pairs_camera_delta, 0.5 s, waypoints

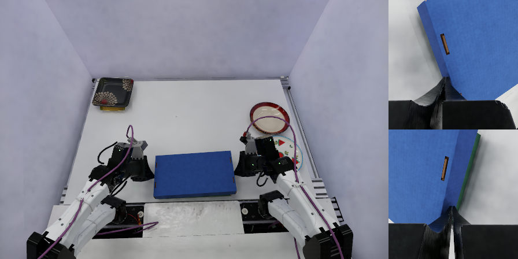R 176 177 901, -53 11 84, 85 1 53, 0. L -178 192 903, 52 5 85, 85 -8 -52, 0. Camera 953, 1 -51 -86

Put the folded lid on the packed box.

R: position x=-20 y=+3 z=+17 rotation rx=+0.9 ry=-6.0 rz=+0.6 | L: position x=+18 y=-7 z=+5 rotation rx=+1.3 ry=+5.3 rz=-1.0
